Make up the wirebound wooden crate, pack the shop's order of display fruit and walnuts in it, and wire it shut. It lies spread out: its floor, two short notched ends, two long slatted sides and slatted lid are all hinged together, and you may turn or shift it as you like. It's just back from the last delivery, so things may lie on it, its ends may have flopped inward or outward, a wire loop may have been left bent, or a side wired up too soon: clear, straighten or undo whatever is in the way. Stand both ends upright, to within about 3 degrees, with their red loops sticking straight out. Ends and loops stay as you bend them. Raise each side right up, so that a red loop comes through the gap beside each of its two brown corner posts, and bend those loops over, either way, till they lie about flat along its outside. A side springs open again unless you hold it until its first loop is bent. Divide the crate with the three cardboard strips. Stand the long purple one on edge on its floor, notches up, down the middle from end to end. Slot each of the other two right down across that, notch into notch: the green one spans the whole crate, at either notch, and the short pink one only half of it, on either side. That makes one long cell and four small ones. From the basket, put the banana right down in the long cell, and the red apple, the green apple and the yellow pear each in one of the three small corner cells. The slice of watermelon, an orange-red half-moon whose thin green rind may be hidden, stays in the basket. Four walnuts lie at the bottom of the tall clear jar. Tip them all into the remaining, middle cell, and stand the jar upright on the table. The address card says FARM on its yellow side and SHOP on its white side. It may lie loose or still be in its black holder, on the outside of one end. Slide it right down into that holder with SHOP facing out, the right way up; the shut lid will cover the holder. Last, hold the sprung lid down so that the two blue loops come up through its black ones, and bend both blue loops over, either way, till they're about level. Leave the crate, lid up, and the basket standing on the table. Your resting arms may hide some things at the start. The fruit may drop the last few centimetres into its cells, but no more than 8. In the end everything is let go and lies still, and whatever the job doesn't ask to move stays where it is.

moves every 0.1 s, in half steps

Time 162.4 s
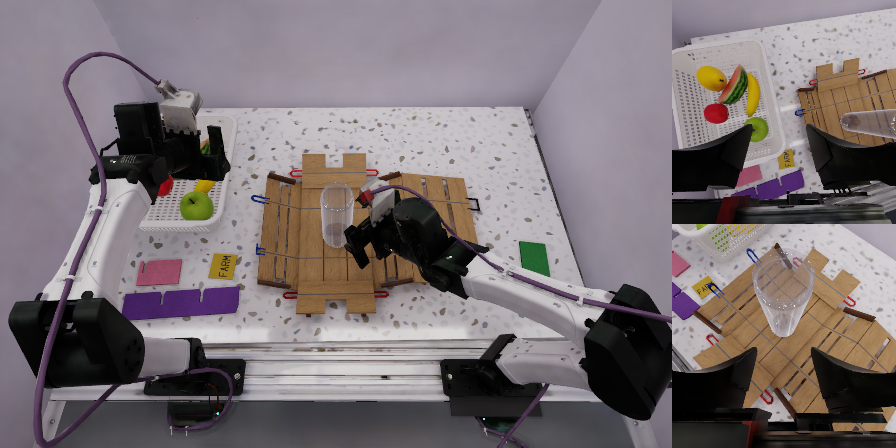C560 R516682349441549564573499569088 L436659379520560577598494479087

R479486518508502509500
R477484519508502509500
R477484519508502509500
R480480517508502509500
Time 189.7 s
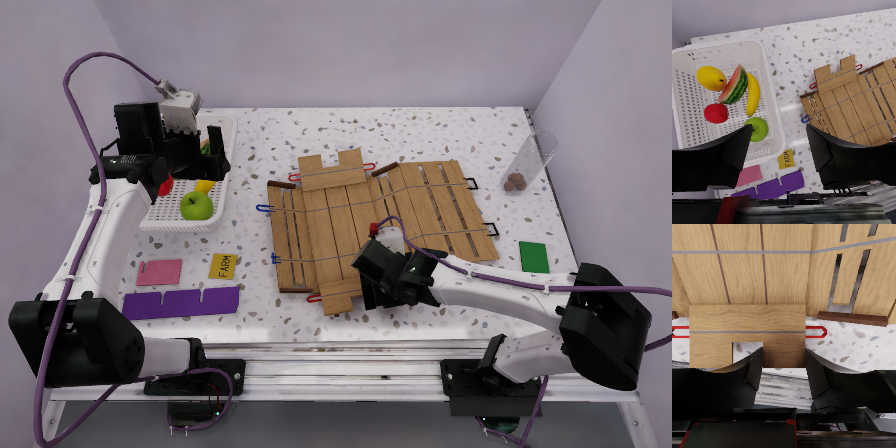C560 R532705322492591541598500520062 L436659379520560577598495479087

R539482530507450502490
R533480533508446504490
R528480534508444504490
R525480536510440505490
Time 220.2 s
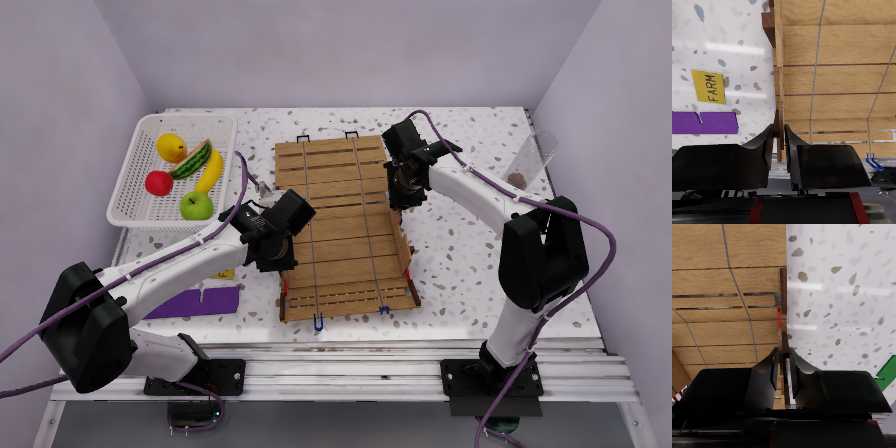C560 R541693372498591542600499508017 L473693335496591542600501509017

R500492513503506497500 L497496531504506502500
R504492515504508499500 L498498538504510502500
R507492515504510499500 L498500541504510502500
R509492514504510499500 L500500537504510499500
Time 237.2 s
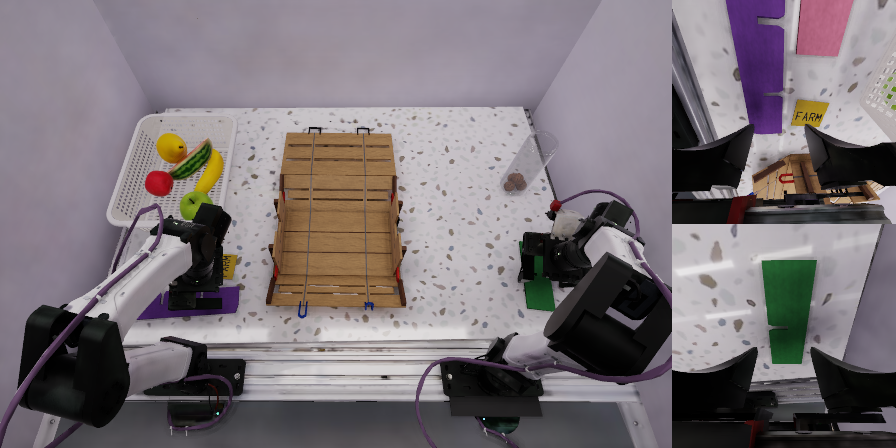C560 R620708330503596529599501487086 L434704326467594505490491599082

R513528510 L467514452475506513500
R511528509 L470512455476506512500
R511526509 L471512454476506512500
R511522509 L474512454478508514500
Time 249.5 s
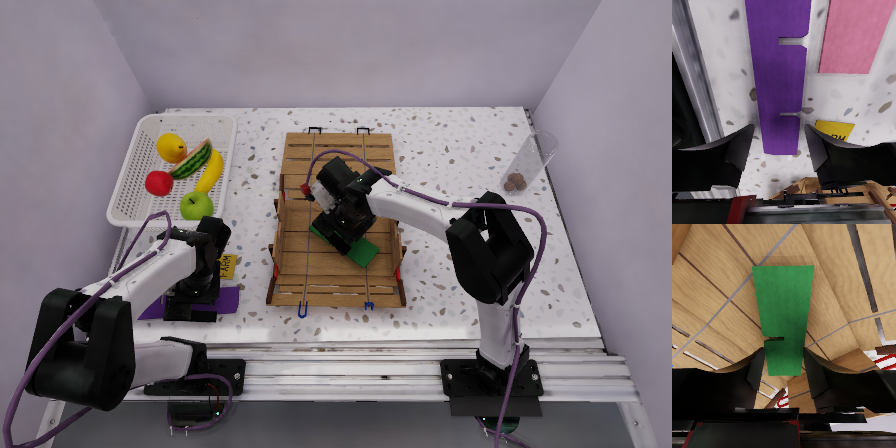C560 R511706355478596518564500577061 L430712320461592496492501600082

R503490503
R503490503
R503494503
R503498503 L500502500
R503506503
R503514503
R503520503 L500502500500502500467
R504524502 L500502500500502500467
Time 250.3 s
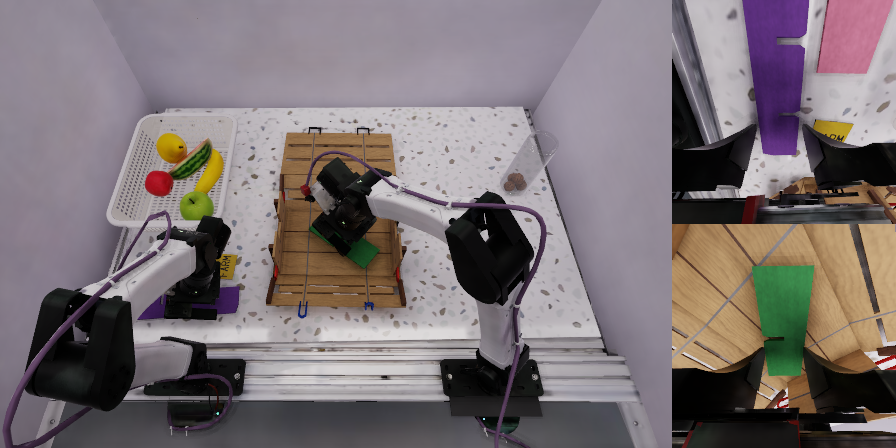C560 R511707355478596518564500577061 L430712320461592497492500600068

R503522503 L500500497499500498475
R501516504 L500500497499500498489
R501510504 L502494496499500498489
R501508504 L503488497499500498489
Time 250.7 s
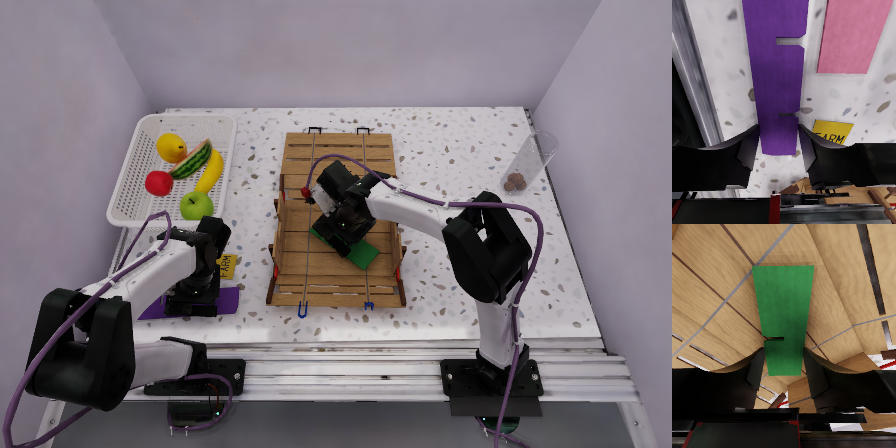C560 R511709355478596518564500577061 L430712320461592497492500600061

R503502503502498499522 L507464499
R503496503502498499522 L513440500499502498490
R503486503502498499519 L525414502500504497490
R503474503 L534398506502506499490
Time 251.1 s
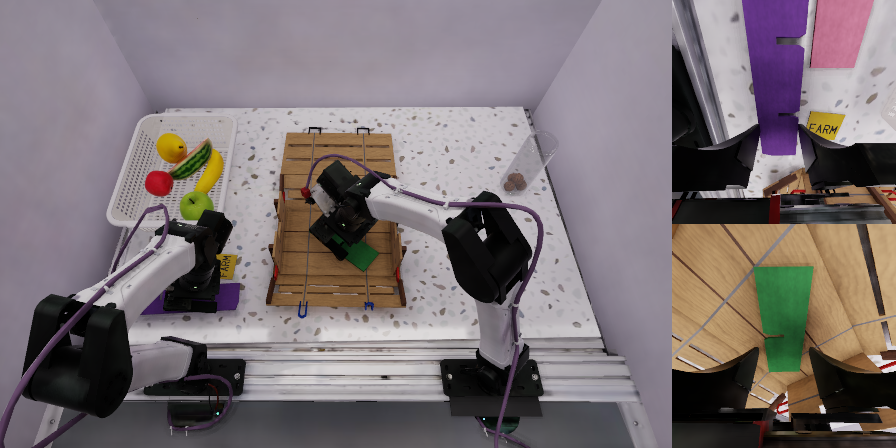C560 R511709355478596518564500577081 L432705322461592499494499600061

R503468503 L531408497
R501442510502500506500 L539410493497510500490
R500418516502500512500 L546412493498516501490
R499396524501500523500 L554420502504526502490
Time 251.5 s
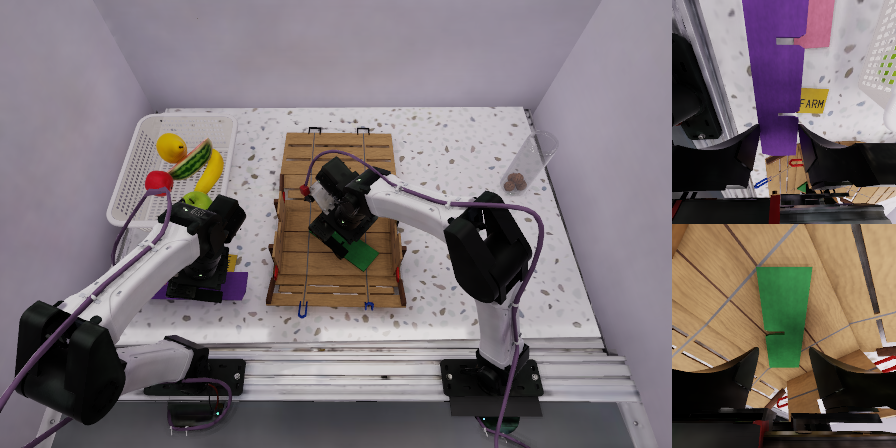C560 R511706355478596517563500578081 L439693324461592505503496600061

R498376528500498531500 L555432509510528502490
R502378530500500534500 L540452508510524505490
R503372531501498538500 L537458513511524507490
R499376527499496540500 L538460520514526507490
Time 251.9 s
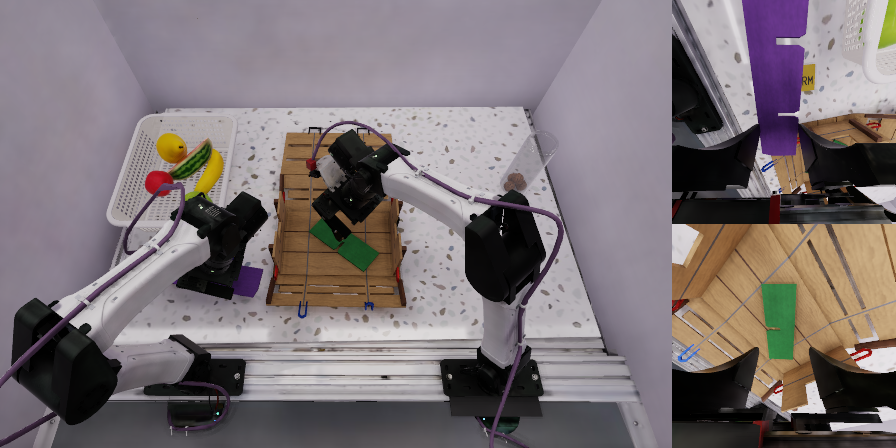C560 R510693360465592517563510577081 L447687325462591515518491598061

R497376524499494543500 L542458525516528507490
R495370525502492543460 L547458528521528506490
R494366524503492544460 L551458533524528506490
R495362522505490546469 L554458536525526505490
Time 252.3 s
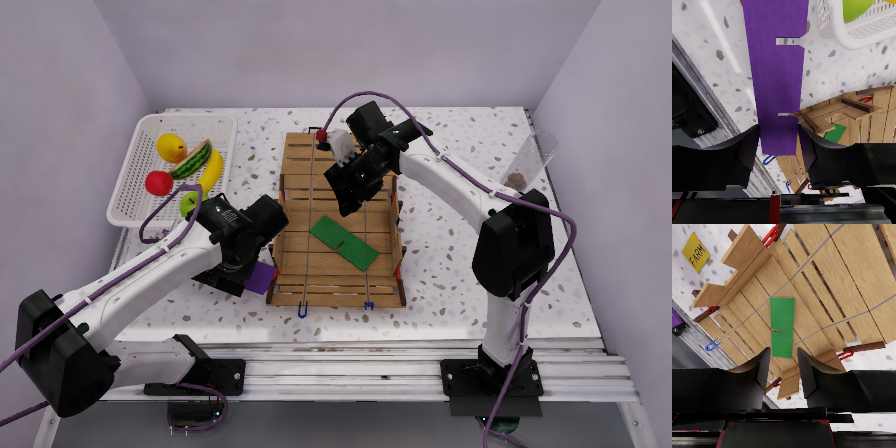C560 R510680366450585516560521577043 L454683327462588528534485593061

R495360522507490546500 L559458542529524504490
R497362521507488546500 L561456545533522501490
R497362518509488545500 L564454548534522500490
R496368517509486545500 L574452553539520496490
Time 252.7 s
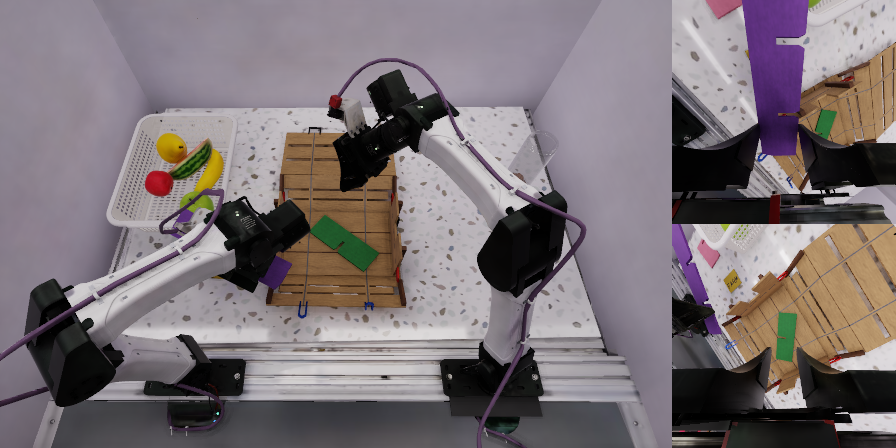C560 R509664371435574517553529579041 L462680331464583542546476586061

R496378514509486542500 L583450558543520492490
R498404507506488535500 L574456553540516492490
R498428504503490526500 L578456555542514488490
R498448501501490520500 L583454558547512484490
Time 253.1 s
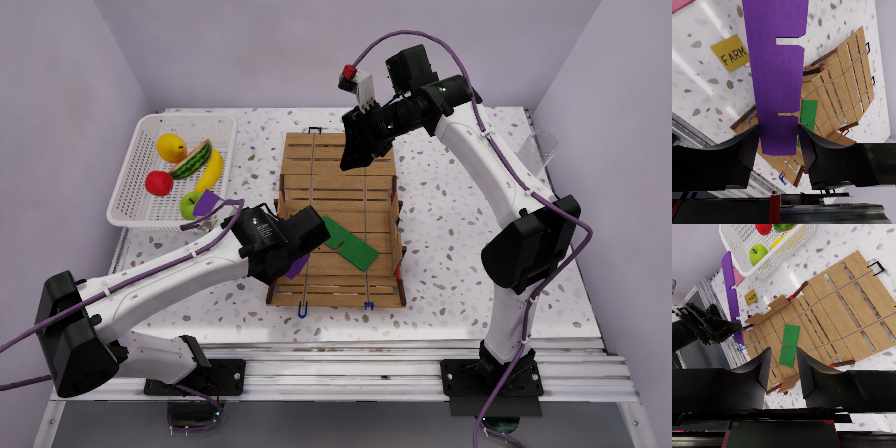C560 R508652374424563517546533582041 L472677336470576558554463576061

R498462501500492516500 L576454553541510484490
R501476502499494511500 L586454556544506478490
R504484502499496508500 L587454557546504474490
R504486502501496507500 L577458551540502476490
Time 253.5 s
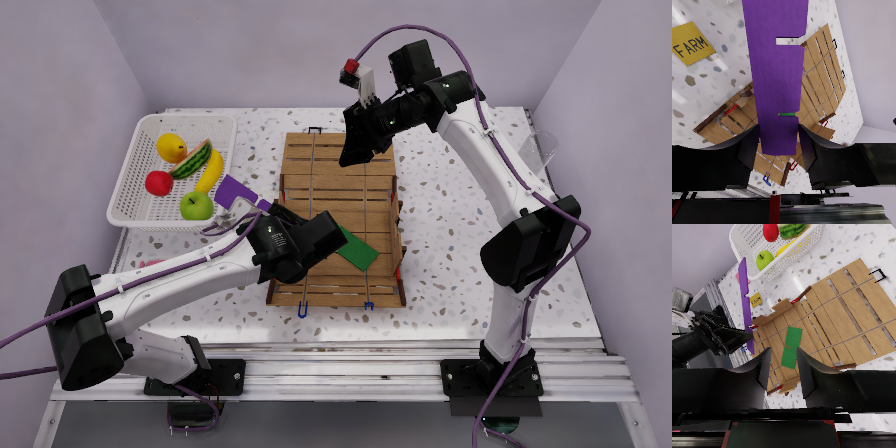C560 R508649374422560516543535583041 L483674342479567571554447566061

R504486502501496507500 L582460551542502470490
R505486503501498507500 L583464553543500467490
R505488503500498506500 L569470544536500472490
R504490502 L577472545538502471490
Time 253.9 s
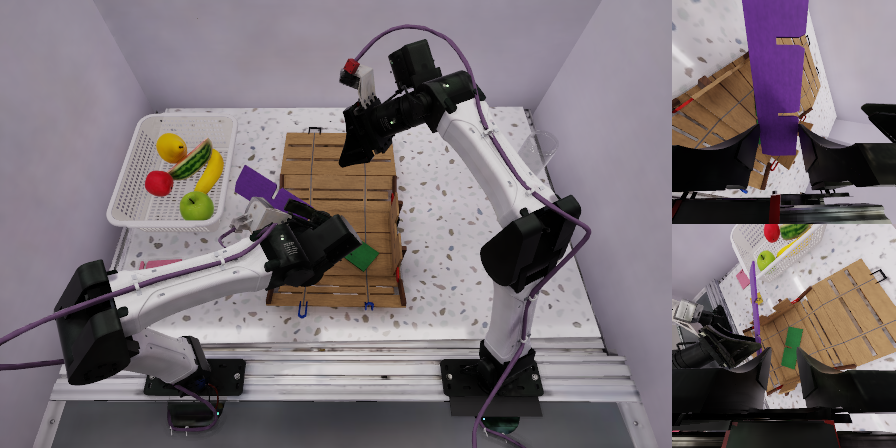C560 R508649374422560515543535583041 L493673347487557581547432556061

R504494502 L582470548540502469490
R503494503 L579472544536504472490
R500500500 L580472542535506473490
R499506498 L573470540532506476490
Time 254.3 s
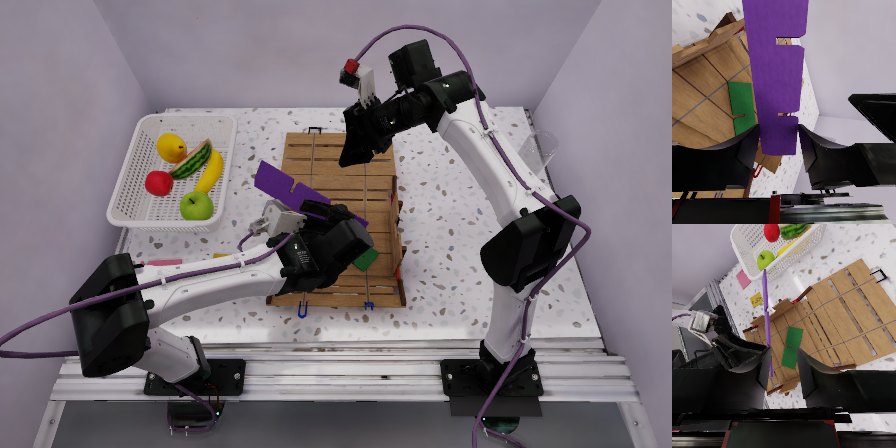C560 R508650373422560515543535583041 L502673352494547588540420545061

R499508498 L568466537530506477490
R497502497502498506500 L561468532526506481490
R497488500506498508500 L549470524521506485490
R494484500508498509500 L541470521518504487490
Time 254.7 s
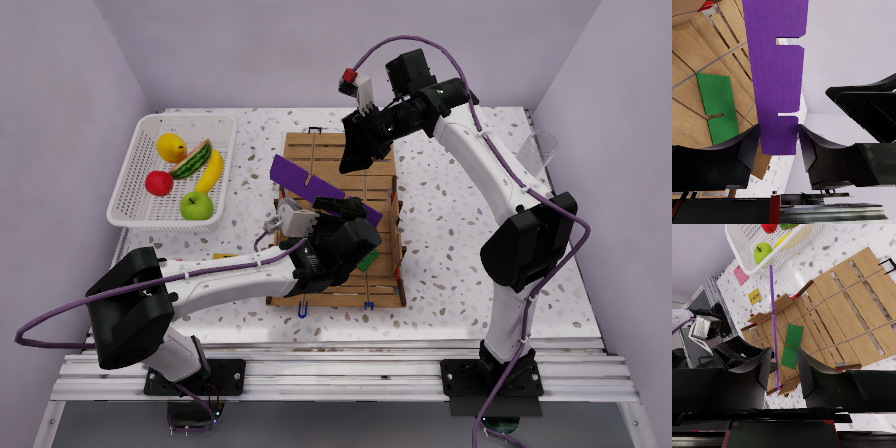C560 R508655373423562513544537582041 L509672356499539592535414537061

R496480498508498509500 L534474516517504489490
R495478497508498509500 L533478514515504490490
R496474495508498509500 L530480514514504491490
R495472494508500509500 L529480512514504491490
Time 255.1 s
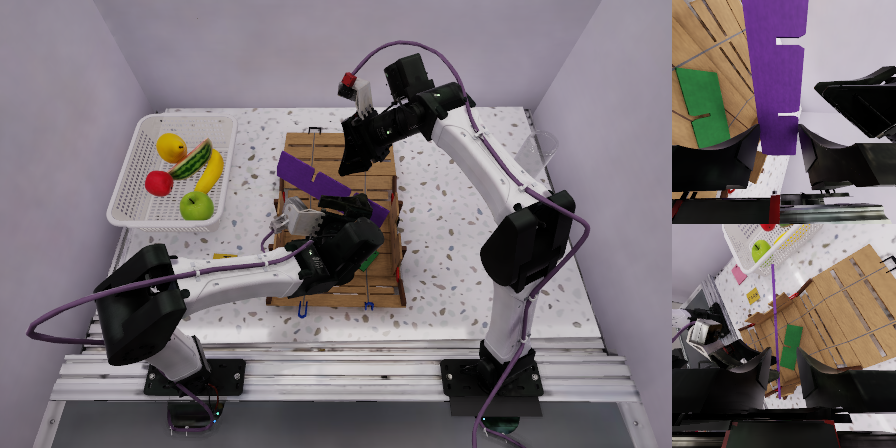C560 R507657374423562513544537582041 L513672358501535594533411532061

R496470493508500509500 L527480511512504493490
R498466494509500508500 L523480509510504494490
R496460493511500509500 L519480507509504495490
R496456493511500509500 L515480506507502496490
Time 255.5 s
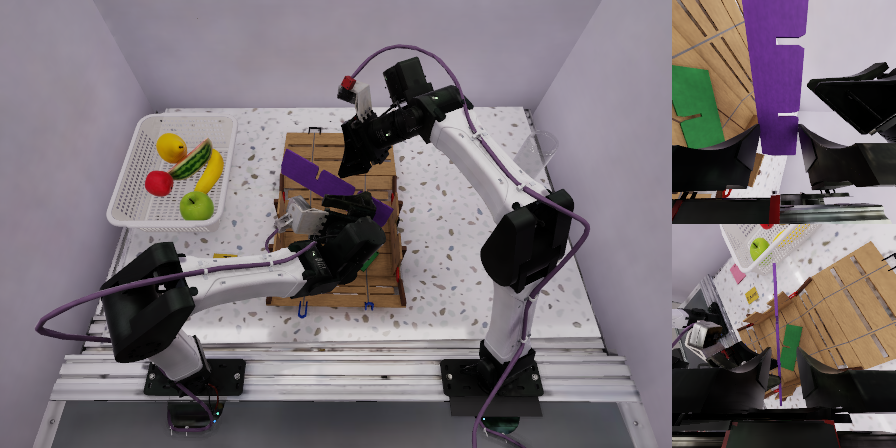C560 R507659374423562513544537582041 L515672359502532595532410530061

R498456491511500509500 L514482504507502496490
R498456491509500508500 L511484504506502498490
R499458493508500509500 L511484504506502498490
R499458493508500509500 L510484502506502498490
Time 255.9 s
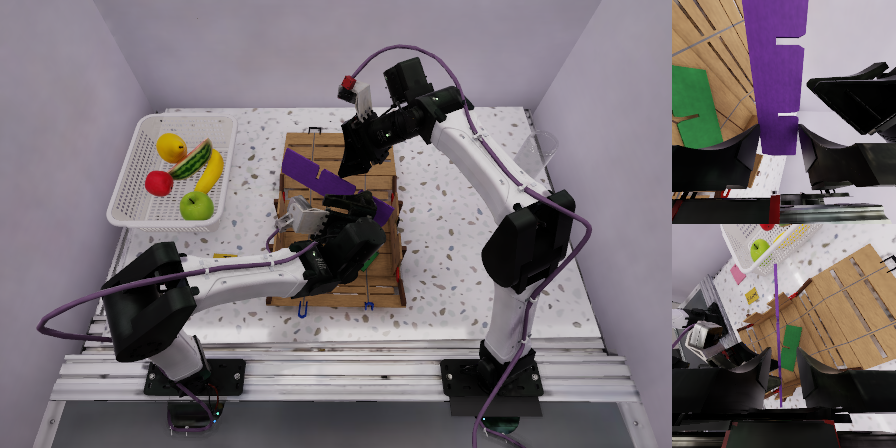C560 R507659374422562514543537582041 L515671360502531595532410529061

R499458493508500509500 L510486502
R498458491508500509500 L510486502
R498460491506500508500 L508486501
R498460491506500508500 L508488501
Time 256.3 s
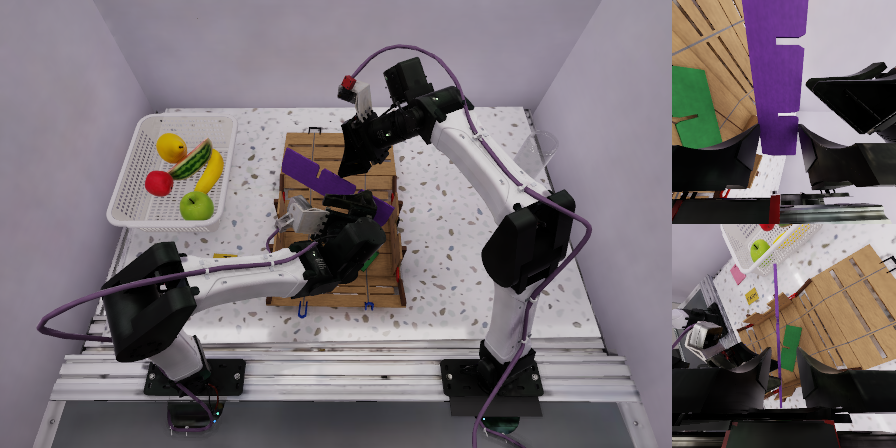C560 R507659374422561514543536582041 L515671360502531595531409529061

R498458491506500508500 L508488501
R498458491506500508500 L508488501
R499458490506500508500 L510486502
R498458491506500508500 L510486502
R498460491506500508500 L508488501
R498458491506500508500 L508490501
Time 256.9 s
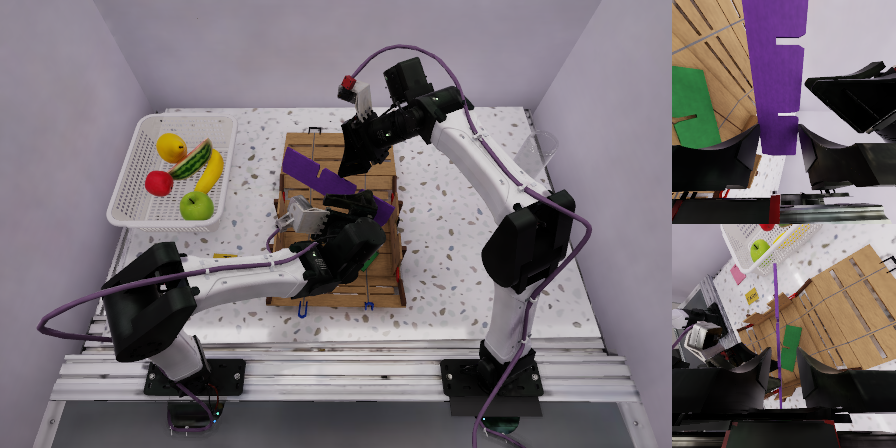C560 R507659374422561514543536582041 L515671360503530595531409528061

R499458490506500508500 L508490501
R499458490506500508500 L507490502
R498458491506500508500 L507490502
R499458490506500508500 L507490502
R498458491506500508500 L507490502
R499458490506500508500 L507490502
R498458491506500508500 L507490502
R499458490506500508500 L507490502
R498458491506500508500 L506490500
R498460491506500508500 L506492500
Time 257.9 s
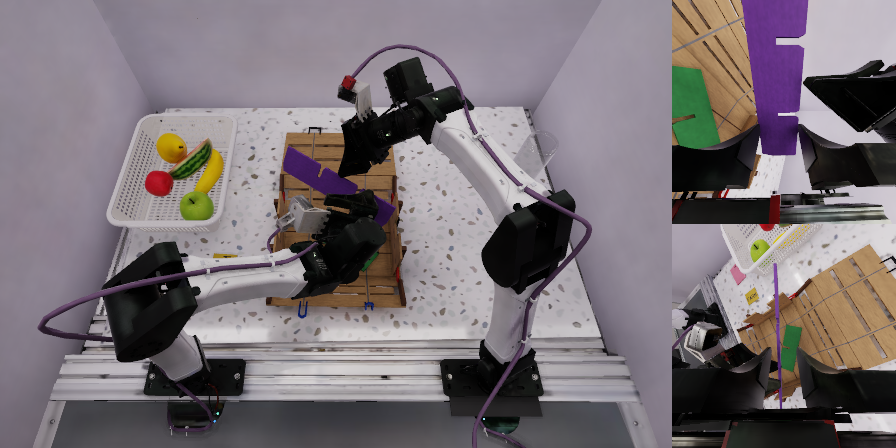C560 R507659374422561514543536582041 L516671360503530595531409527061

R498458491506500508500 L503492500
R498458491506500508500 L503494500
R499460490506500508500 L503494500
R498458491506500508500 L501494502
R497462490506500508500 L501494502
R495466488508500509500 L503494500
R493474485506500510500 L503494500
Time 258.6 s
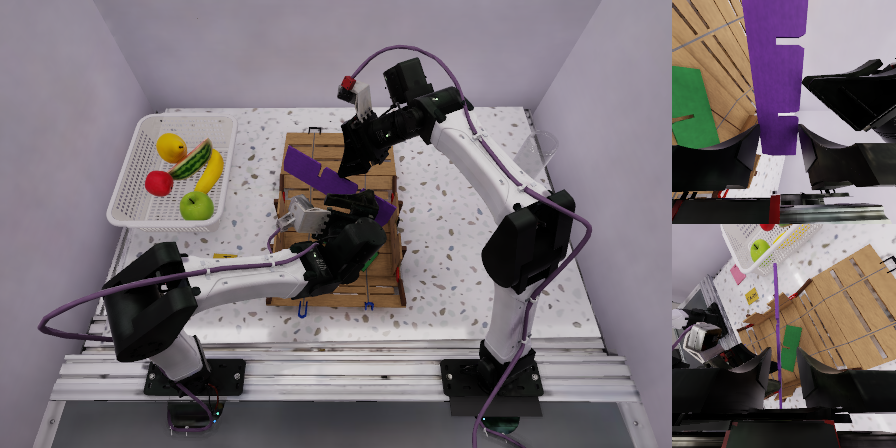C560 R507659374422561514543537582041 L516670360503529596531409527061

R490482482506500510500 L503494500
R489482483506500513500 L503494500
R486478486509500514500 L503494500
R487474488509500514500 L501494502
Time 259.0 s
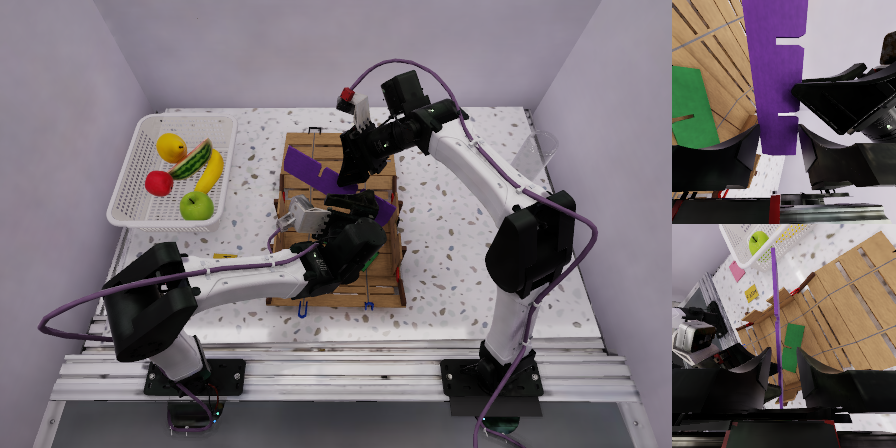C560 R507664372422562513544538581041 L516670360503529596531409527061

R487466490509498514500 L501494502
R487466490509498514489 L501496502
R487466490509498514489 L501494502
R488470486507498515492 L501494502
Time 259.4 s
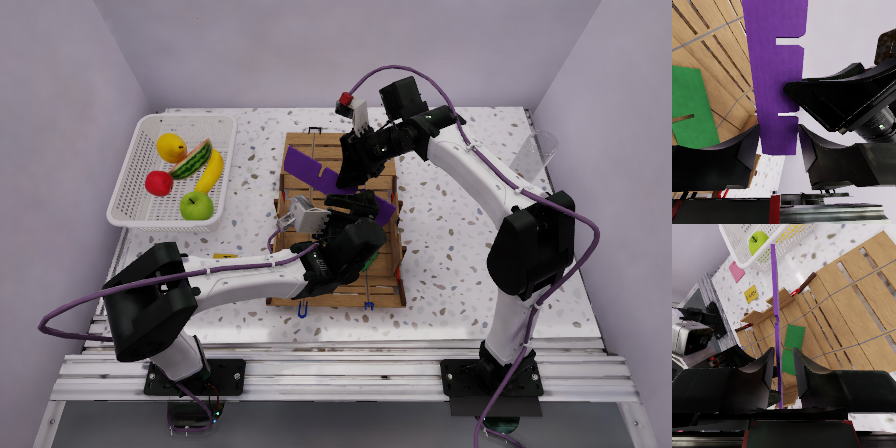C560 R506666371422561513543538582031 L516670360503529596531409527061

R490466488506498513500 L501494502
R489460491509498514500 L501496502
R491454492509498514500 L501494502
R492456491507498512500 L501496502
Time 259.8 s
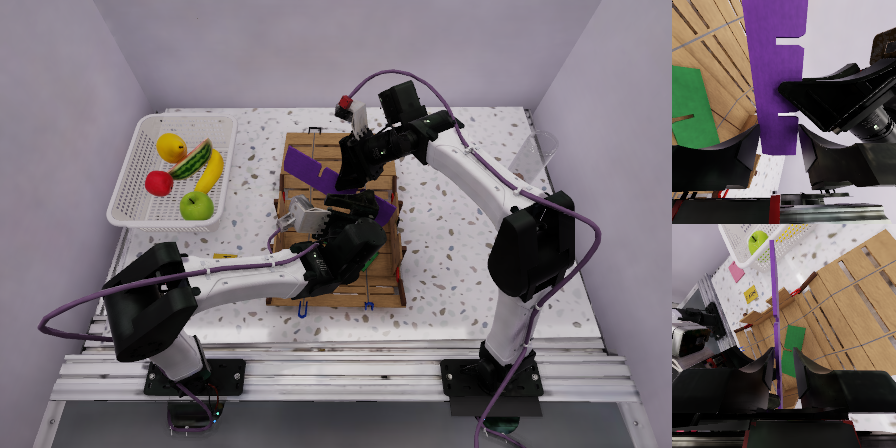C560 R505667371421560513543538582030 L516670360503529596531409527061

R492456491507498512500 L501496502
R494456490507498512500 L501494502
R494456490506498510500 L501494502
R493456488506498510500 L501494502
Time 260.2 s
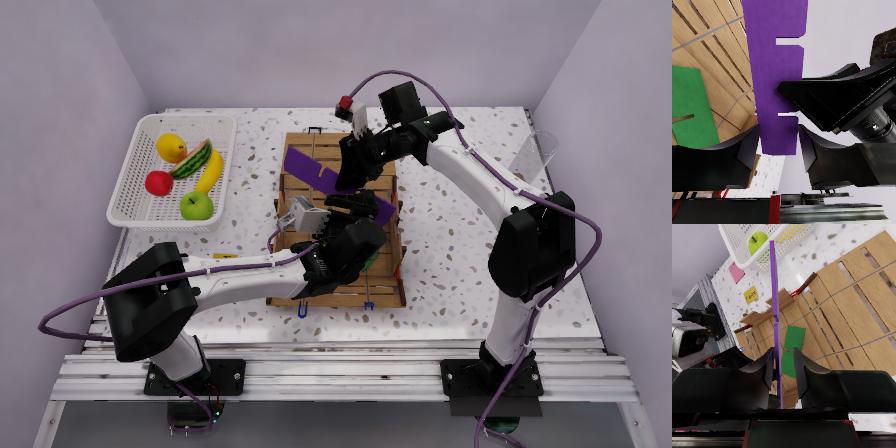C560 R505667371421560514543538582030 L516670360503529596531409527061

R494456490506498510500 L501494502
R494456490506498510500 L501494502
R495456491506498510500 L501494502
R495456491506498510500 L501494502
R495456491506498510500 L501496502
R495456491506498510500 L501496502
R495456491506498510500 L501496502
R495458491506498510500 L501496502
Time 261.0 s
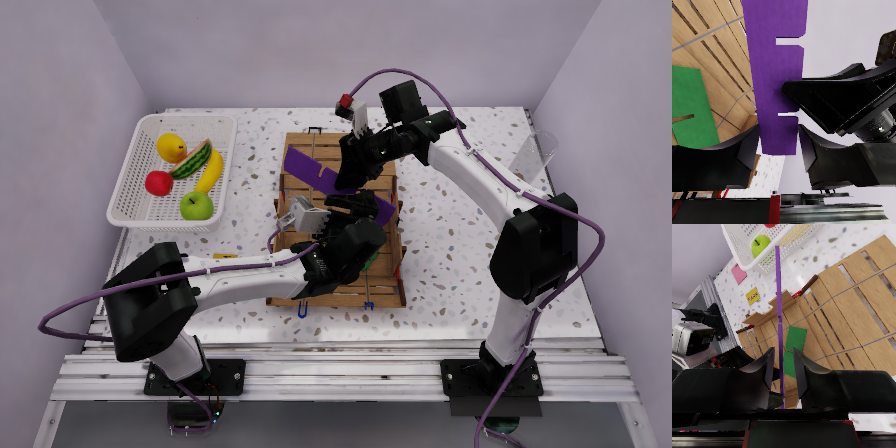C560 R505665370420558514542538582030 L516670360503529596531409527061

R495468494505498509500 L501496502
R497486497 L501496502
L501496502
R500510500 L501496502
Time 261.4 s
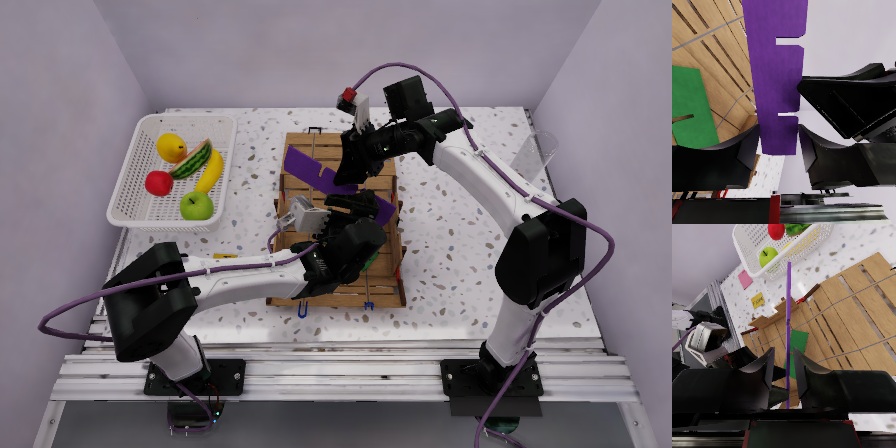C560 R504661370418555515540537584030 L516670360503529596531409527061

R500510500
R500510500
R501508502
R500506503
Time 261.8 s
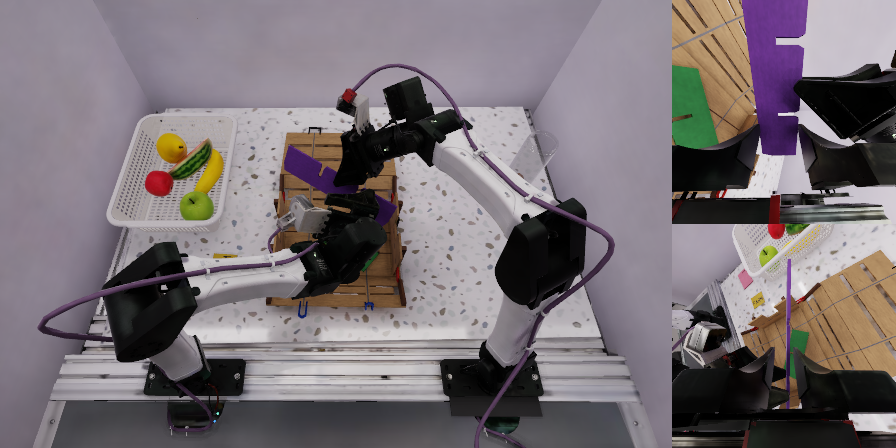C560 R504661370418555515540538583030 L516670360503529596531409527061

R500506503
R500506503
R500506503
R500506503
R500506503
R503510503497500497500
R503512503
R504512505499502496500
R504514505498502494500
R504514505498502494500
R505516506498502494500
R505516506498502494500
R505516506498502494500
R505514506498502494469
R505514506498502494469
R504514505498502494480
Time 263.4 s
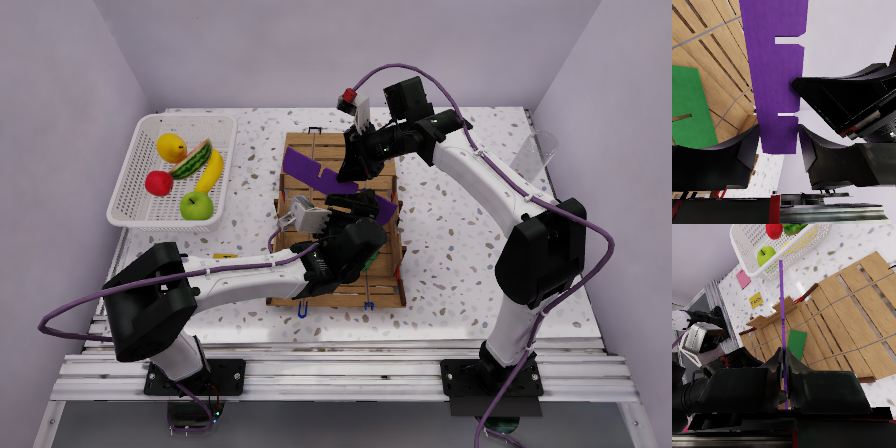C560 R504661370418555516541537584005 L516670360504529596531409526061

R502512499
R502512499
R502512499
R502512499
R502512499
R502512499
R502512499
R502512499
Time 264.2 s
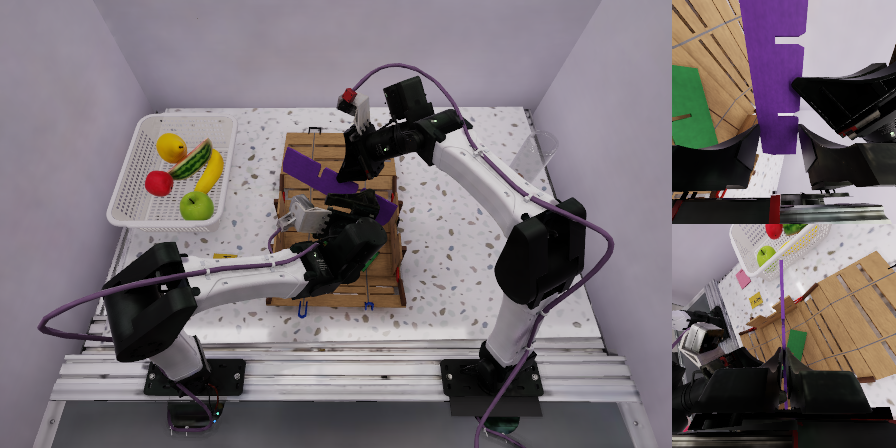C560 R505661370418556516541537584004 L516670360504529596531409526061

R502512499
R502512499
R502512499
R502510499
R502510499
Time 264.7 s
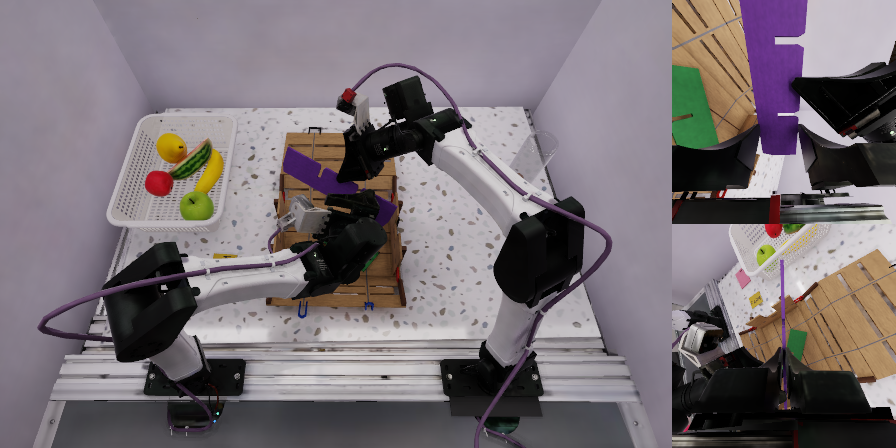C560 R504662370419556515541537583004 L516670359503529596531409527061

R502508499
R502508499
R502508499
R502508499
R502506499
R502506499
R502506499
R502506499
R502506499
R502506499
R502506499
R500506497
R500506497
R500506497
R500506497
R500506497
R500506497
R500504497
R500504497
R500504497
R500504497
R500504497 L500498500500500500524
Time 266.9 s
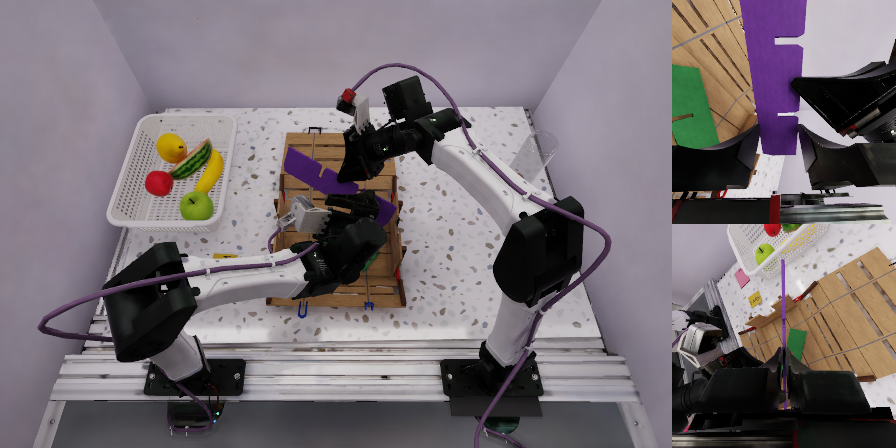C560 R505662371419557515542537583004 L516670359504529595531409527062

L500498500500500500524
R500500497 L500498500500500500521
R500484506505500503496 L496504498
R498480507507500505496 L495502497
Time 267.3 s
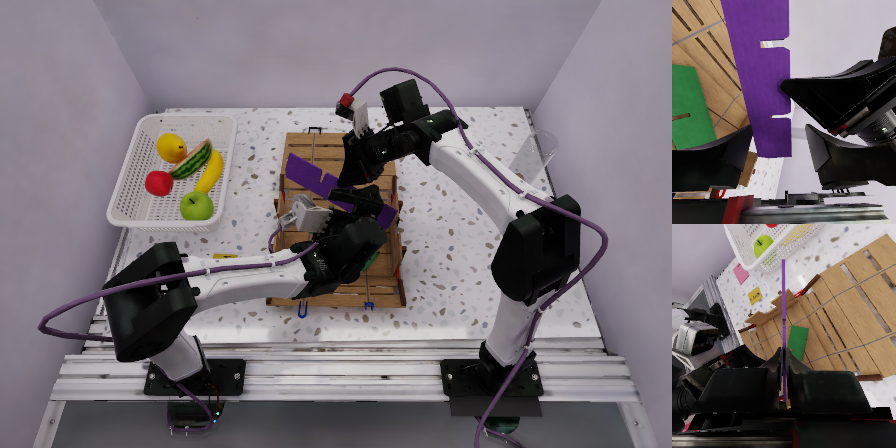C560 R505665369420559513542539582005 L517669359505529596532409526084

R498478507507500505496 L493502495
R498474513507500505496 L493498482
R499472517507500505496 L491494471
R503464529510498505496 L490490457
R508452540514498504496 L486484446
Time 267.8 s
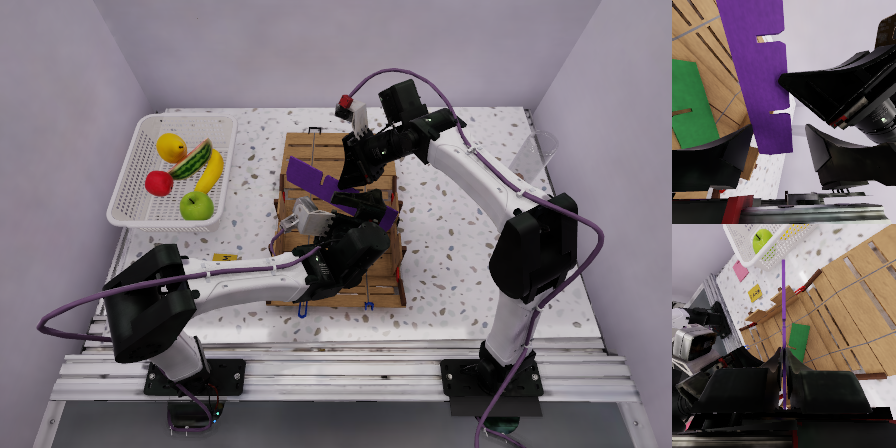C560 R505666369421561511543541580005 L519669356507529595533409525084

R526440541524490503496 L480482451499492498500
R545434532531484503496 L472488461498490501500
R574438513540478501496 L468500480497490505500
R588444496544472502496 L468506490496490508500
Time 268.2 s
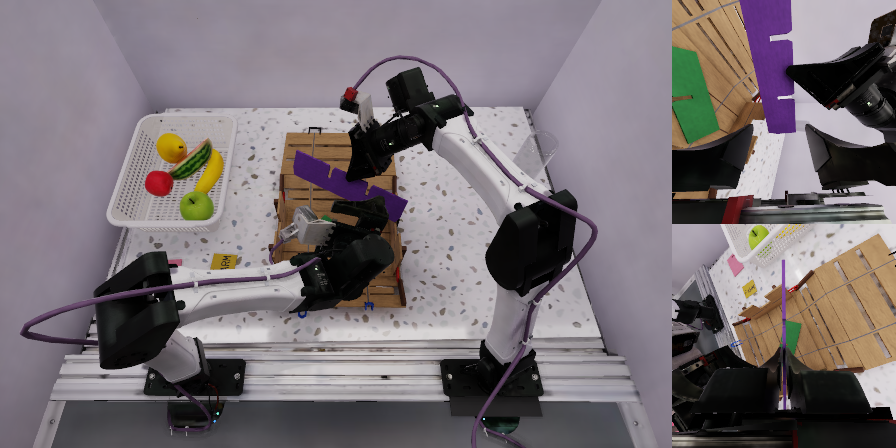C560 R511664373423563511540534585005 L519667351508529595530408525084

R574446485542472504496 L471506496496492508500
R574438469545468507496 L469508500493492511500
R573426465550464510496 L467512504489494515500
R571428466549466511496 L465512506487494516500
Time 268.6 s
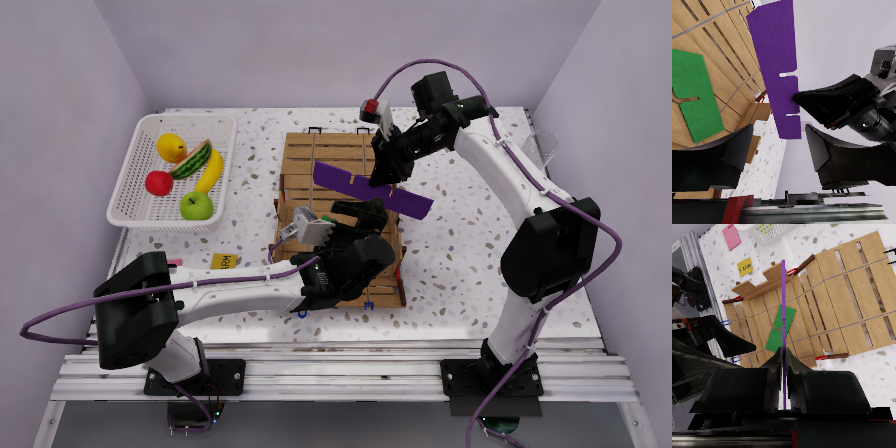C560 R523664369424564508530523593005 L519667351507530595533410527084

R577432467552466512496 L462522508480496522500
R577438464552466512496 L456532513474498528500
R571444464549468511496 L455538515472498529500
R573442462550468513496 L453548513466500534500
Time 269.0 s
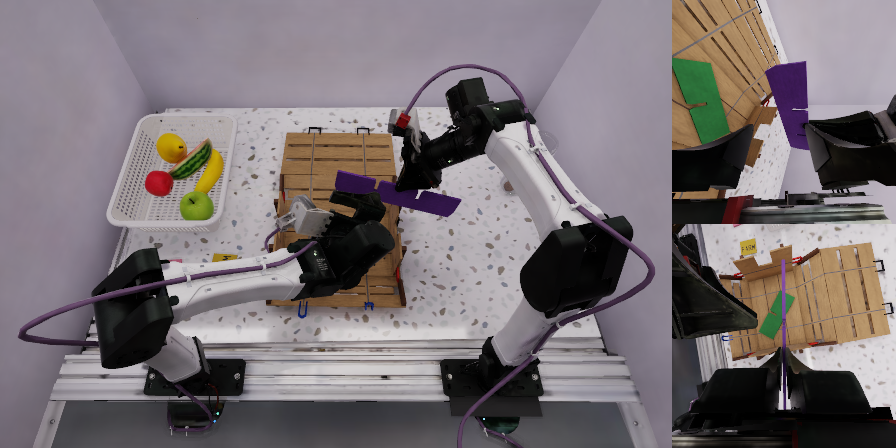C560 R535662364423563508518509598005 L516668354505538593539414533084

R574442461553468516496 L451558510463502539500
R564444464550470516496 L454560507463502539500
R558446464547472515496 L448572507455502543500
R551446465547472515496 L445582507449504545500
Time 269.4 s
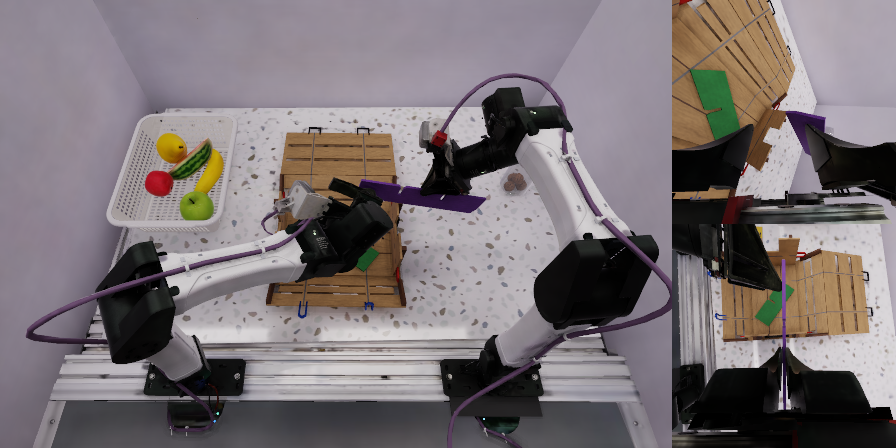C560 R547660361421561510507493600004 L514670357502550587549424543084

R537452469540478516496 L440584509443504548500
R522454464530482517496 L429584512441500547500
R499454462519484516496 L419582516439496546500
R486452465513488515496 L421576512437496540500
